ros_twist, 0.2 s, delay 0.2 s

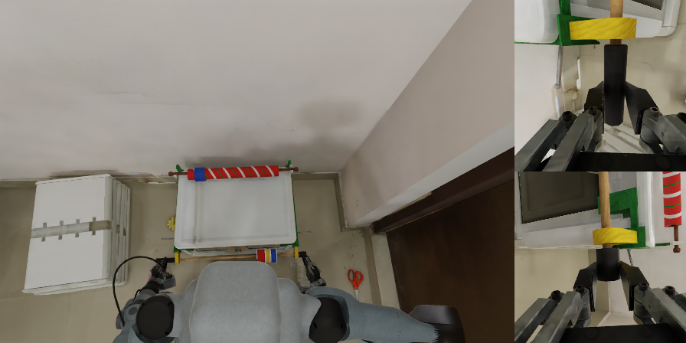R 196 -245 272, 87 35 -35, 37 2 93, 25. L 170 348 272, 70 -4 -71, -71 -3 -70, 20. Camera 65 -25 1568, 37 -1 -93, 0 -100 2

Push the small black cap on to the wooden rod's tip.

right_twist: {linear: {x: 0.001, y: -0.008, z: 0.003}, angular: {x: 0.00, y: 0.00, z: 0.00}}
right_gripper: {position: 0.000}
left_twist: {linear: {x: 0.003, y: 0.000, z: 0.000}, angular: {x: 0.00, y: 0.00, z: 0.00}}
left_gripper: {position: 0.000}
